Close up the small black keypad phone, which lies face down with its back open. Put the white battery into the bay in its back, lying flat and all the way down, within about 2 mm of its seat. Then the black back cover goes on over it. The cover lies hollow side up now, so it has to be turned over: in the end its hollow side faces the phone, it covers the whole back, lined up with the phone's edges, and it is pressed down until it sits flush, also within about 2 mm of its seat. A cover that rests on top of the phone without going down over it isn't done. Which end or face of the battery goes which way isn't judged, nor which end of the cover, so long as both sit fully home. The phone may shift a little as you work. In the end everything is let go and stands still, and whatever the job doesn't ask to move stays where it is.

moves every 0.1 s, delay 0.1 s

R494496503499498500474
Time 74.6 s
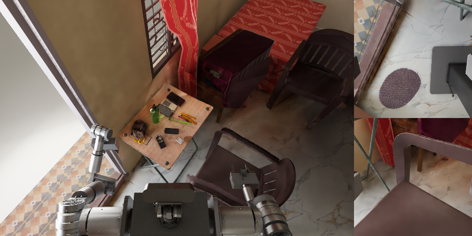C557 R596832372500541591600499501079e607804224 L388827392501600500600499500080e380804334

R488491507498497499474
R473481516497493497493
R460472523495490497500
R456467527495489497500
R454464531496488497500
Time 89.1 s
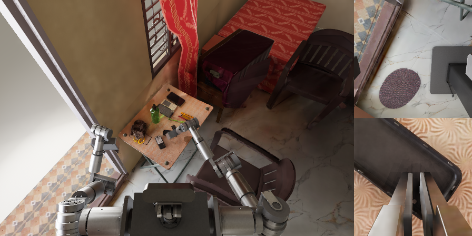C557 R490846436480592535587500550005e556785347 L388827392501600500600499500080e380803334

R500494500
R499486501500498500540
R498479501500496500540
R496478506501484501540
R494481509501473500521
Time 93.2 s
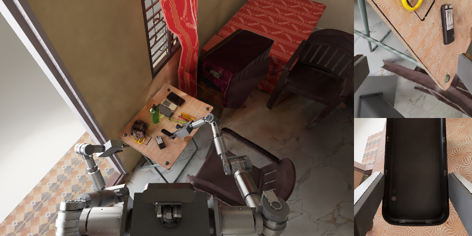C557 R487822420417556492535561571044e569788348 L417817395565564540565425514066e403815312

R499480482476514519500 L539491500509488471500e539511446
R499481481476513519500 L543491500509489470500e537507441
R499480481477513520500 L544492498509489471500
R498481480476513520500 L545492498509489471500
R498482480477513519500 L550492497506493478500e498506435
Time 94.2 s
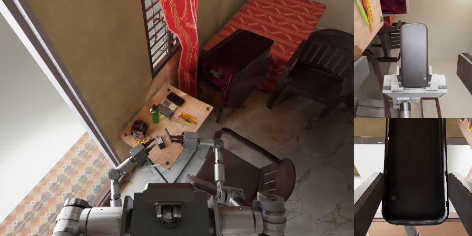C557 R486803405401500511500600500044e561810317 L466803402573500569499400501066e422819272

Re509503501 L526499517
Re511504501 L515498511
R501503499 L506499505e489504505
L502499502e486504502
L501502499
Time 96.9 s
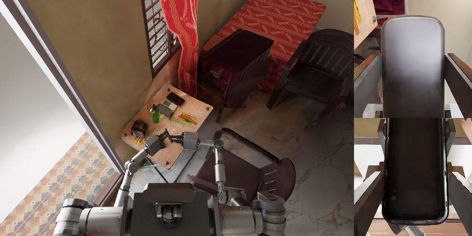C557 R486803405401499511499600500044e563811317 L481803415571500570500400500045e414822284

R500500500500500500520
hold
hold
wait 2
R503500500
R505500499
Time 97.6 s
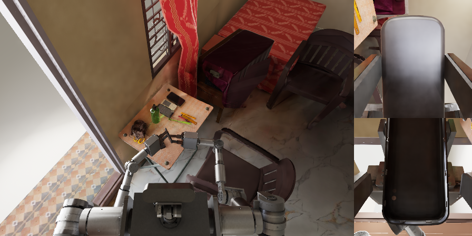C557 R486803405401499511499600500064e564811317 L481803415571500570500400500045e413822284

R517501498 Le481504505
R528501497 Le475504507
R540501496 L501505500498501505500
R548501495e531508497 L501507501496501508500
R551502496e534507497 L501510505492500517500e516495516
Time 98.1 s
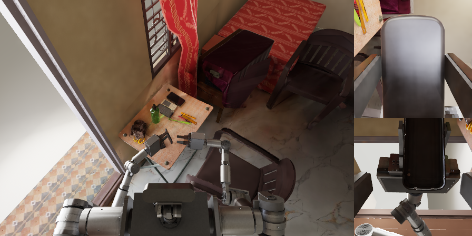C557 R502802403401498511498600500064e571813316 L481805415571507570506400504045e411822288

R551504496 L503516507488500525500e519492530
R535503497 L504514509488501528500
R521502499 L504513509488501528500
R509501499 L504511510488500528500e507480558
R503501500 L506512510488500528500e500475565
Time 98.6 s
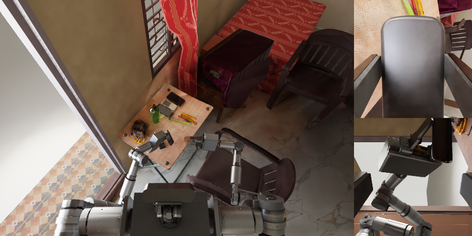C557 R518803402401499511499600500064e581815315 L483817418554559560554421530045e421814308

L503513512489502530500
L503513511488501529500
L505513510487501529500e509451564
L504512511487501529500e503439570
L497511514489501528500
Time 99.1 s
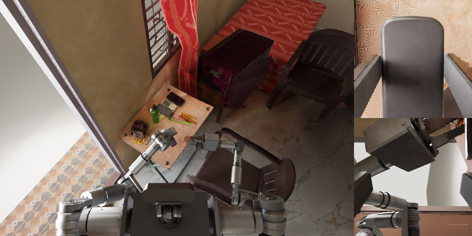C557 R518803402401499511499600500064e582815315 L485829420512592537586472543045e425794338

L495510514490501527500
L490509511494501517500e506446534
L480503513500500509500
L491509502
L497509500
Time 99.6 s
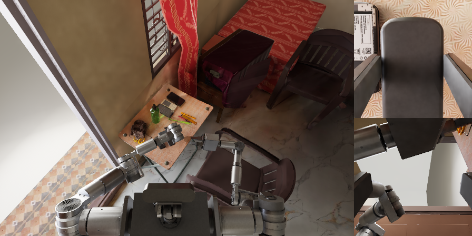C557 R518803402401499511499600500064e582815315 L480835424487595527590499544045e427772355

L499507500
L499505500
L500502500
hold
hold
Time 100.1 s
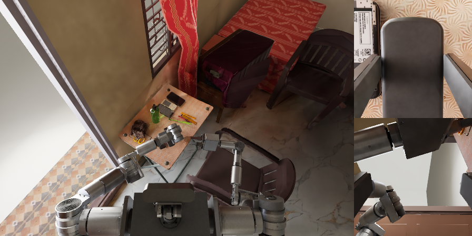C557 R518803402401499511499600500064e582815315 L480837424487595527590500544045e425774355

hold
L493501500
L487501500
L474503501501501500500
L464504502
L465510502
L473513502
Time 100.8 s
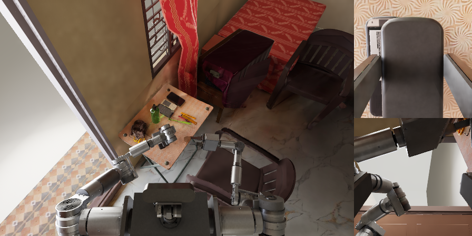C557 R518803402401499511499600500064e582815315 L468838425488595529590499543045e417779355

L485514501e492514492
L495514500e501512492
L500511498
L501506498
L500503499
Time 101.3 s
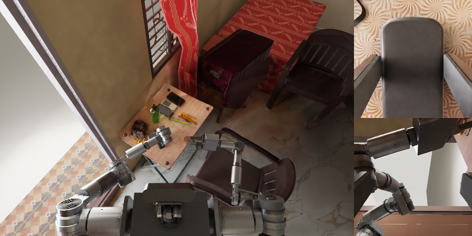C557 R518803402401499511499600500064e582815315 L463844425487595528590499544045e413784353

hold
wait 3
L500501500
L500503500
L500504500
L500504500
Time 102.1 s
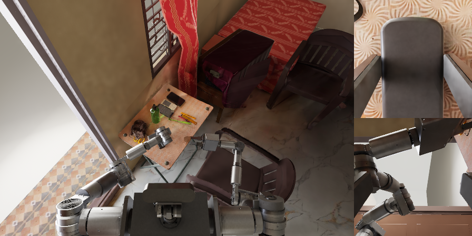C557 R518803402401499511499600500064e582815315 L463845425487595529590499543045e413784352

L500503500
L500503500
L500503500
L500503499
L500500500
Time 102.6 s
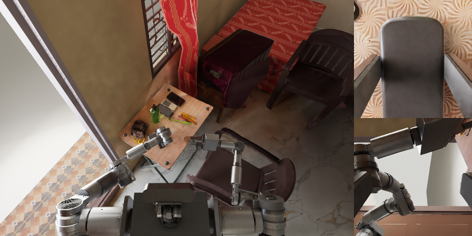C557 R518803402401499511499600500064e582815315 L463846426487595529590499543045e413784352

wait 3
L500501499500500500513
L500501499500500500513
L500497500500500500509
L500494500500500500505
L500476500
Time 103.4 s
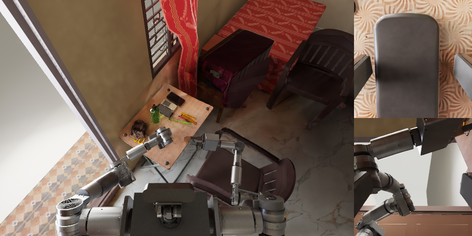C557 R518803402401499511499600500064e582815315 L464845425487595529590499543062e413783353

L500459500
L501463502
L502473503
L501486502
L501495501
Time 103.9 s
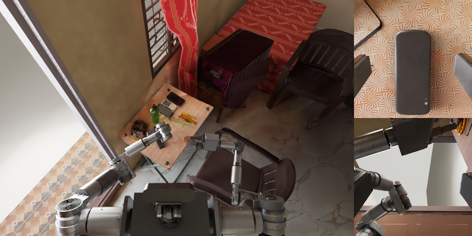C557 R518803402401499511499600500064e582815315 L463830426487595529590499543062e413780355

hold
hold
hold
hold
hold
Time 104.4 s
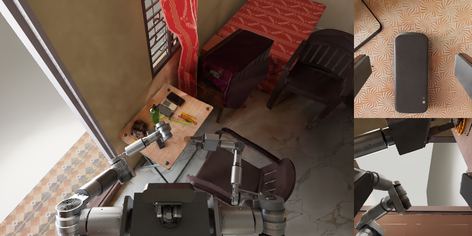C557 R518803402401499511499600500064e582815315 L463830425487595529590499543062e413779356

hold
hold
hold
hold
hold
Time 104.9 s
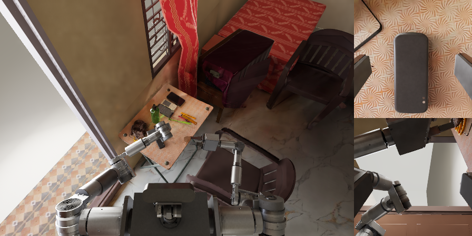C557 R518803402401499511499600500064e582815315 L463830425487595529590499543062e413779356

hold
hold
hold
hold
hold
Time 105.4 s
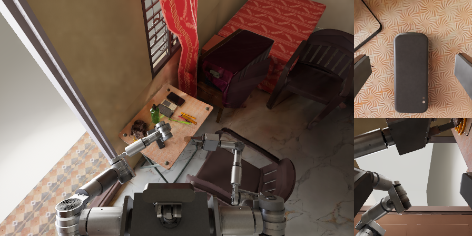C557 R518803402401499511499600500064e582815315 L463830425487595529590499543062e413779356

done
